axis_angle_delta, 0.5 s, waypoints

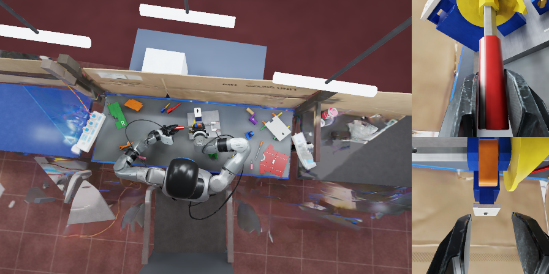R 283 -2 144, 68 17 -71, -25 97 0, 32. L 263 116 72, 56 -75 -35, -68 -18 -71, 19. Camera 55 -72 1270, 15 2 -99, 15 -99 0

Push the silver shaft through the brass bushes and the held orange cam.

right position: 0.0 0.0 0.0; gripper: 3.3
left position: 0.3 -1.3 0.0; rotation: -0.78 -0.53 -0.33 0.2; gripper: 0.0
